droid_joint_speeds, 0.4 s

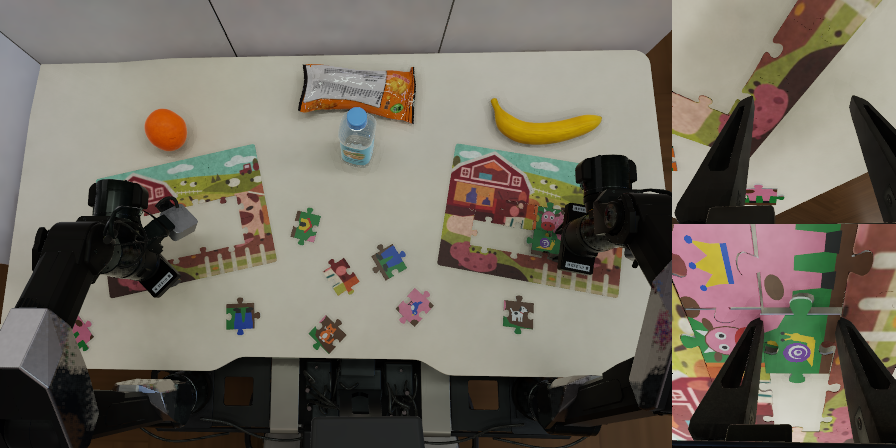R joints -4 108 -69 52 0 99, 270 -343 18, 1 0 -100, -98 20 -1, 44. L joints -1 98 -69 62 0 44, 223 329 66, 0 0 -100, -69 -72 1, 59. Camera 147 -2 849, 19 5 -98, 1 -100 -5

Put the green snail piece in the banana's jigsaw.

[0.00, -0.02, 0.02, -0.03, 0.00, -0.01, 0.40, 0.00, 0.00, 0.00, 0.00, 0.00, 0.00, 0.40]
